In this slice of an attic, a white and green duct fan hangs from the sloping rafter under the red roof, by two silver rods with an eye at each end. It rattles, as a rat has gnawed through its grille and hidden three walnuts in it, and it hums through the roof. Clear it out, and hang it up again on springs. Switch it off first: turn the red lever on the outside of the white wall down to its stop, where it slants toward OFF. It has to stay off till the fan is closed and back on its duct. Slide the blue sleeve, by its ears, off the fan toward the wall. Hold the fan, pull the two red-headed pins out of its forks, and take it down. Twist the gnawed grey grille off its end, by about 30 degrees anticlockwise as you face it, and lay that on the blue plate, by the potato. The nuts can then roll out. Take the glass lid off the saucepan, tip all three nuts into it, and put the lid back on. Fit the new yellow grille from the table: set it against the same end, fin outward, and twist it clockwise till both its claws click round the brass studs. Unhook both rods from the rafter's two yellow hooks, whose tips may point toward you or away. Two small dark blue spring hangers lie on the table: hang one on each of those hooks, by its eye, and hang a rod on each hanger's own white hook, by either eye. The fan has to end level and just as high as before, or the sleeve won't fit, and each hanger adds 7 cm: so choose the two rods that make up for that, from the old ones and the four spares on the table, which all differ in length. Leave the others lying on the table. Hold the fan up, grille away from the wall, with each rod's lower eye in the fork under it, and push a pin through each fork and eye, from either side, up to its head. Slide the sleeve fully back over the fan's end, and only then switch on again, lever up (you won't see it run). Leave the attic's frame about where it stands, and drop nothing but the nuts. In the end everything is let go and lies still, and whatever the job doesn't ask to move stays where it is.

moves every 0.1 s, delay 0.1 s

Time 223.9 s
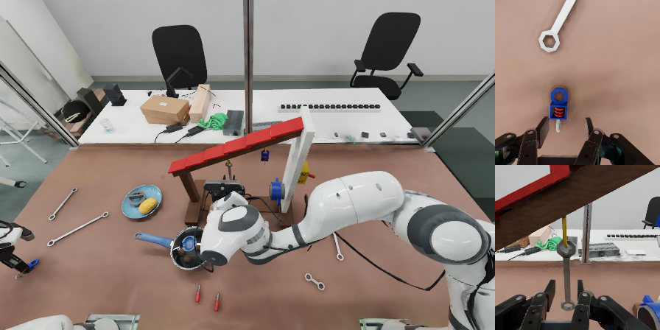C551 R481660362503534594600500497031e593600289 L266721289493597478594499466053e344572267

L487507506500504501500
L487508505500503501500
L487508505499503501500
L487508505499503501500
L487508505499503501500
L487507505500503501500
L487507506500503501500
L488507505500503500500
L490506504499503500500
L491505504
L491505503
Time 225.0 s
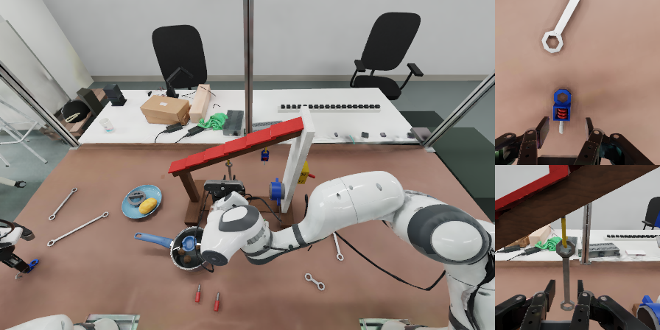C551 R481660362503534594600500497031e593600289 L265722289492597478594500466053e343573268

L492504503
L492504503
L492504503
L492504503
L492504503
L493504503
L495504502
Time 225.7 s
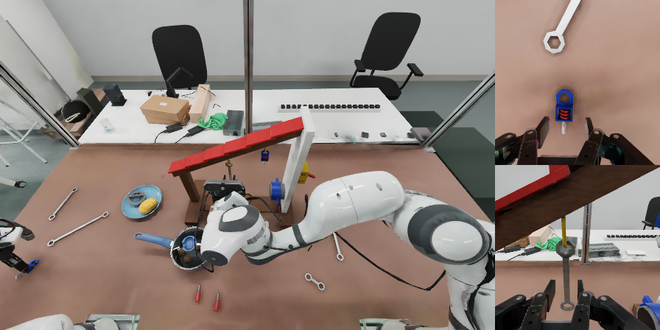C551 R481660362503534594600500497031e593600289 L263722290492597477593500464053e343574269

L497503501
hold
hold
L501498500
L501498500
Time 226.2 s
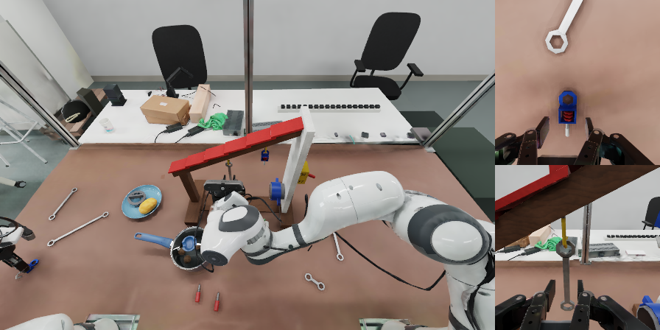C551 R481660362503534594600500497031e593600289 L262724290491597477593499463053e342575271

L501498500
L501498500
L501498500
L501498500
L501498500
R500502504 L501502502501502500500
R499503508 L501506503501504500500
R499504511 L501510502501503500500
R498506514 L501514500
R496506512 L501513498
R494506513500499501500 L501513496
